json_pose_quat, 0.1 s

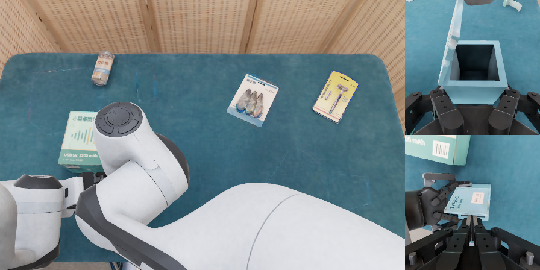R 363 190 163, -14 15 -98, 26 -95 -18, 1. L 354 225 45, 19 -70 -68, -96 -27 1, 66. Camera 243 8 859, 37 2 -93, 8 -100 1
{"right": {"position": [0.363, 0.190, 0.163], "rotation": [0.084, -0.985, -0.137, 0.057], "gripper": 0.001}, "left": {"position": [0.354, 0.225, 0.045], "rotation": [0.243, 0.732, -0.554, 0.315], "gripper": 0.066}}

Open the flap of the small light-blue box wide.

{"right": {"position": [0.392, 0.203, 0.159], "rotation": [0.097, -0.982, -0.146, 0.066], "gripper": 0.000}, "left": {"position": [0.355, 0.224, 0.045], "rotation": [0.242, 0.733, -0.551, 0.318], "gripper": 0.026}}
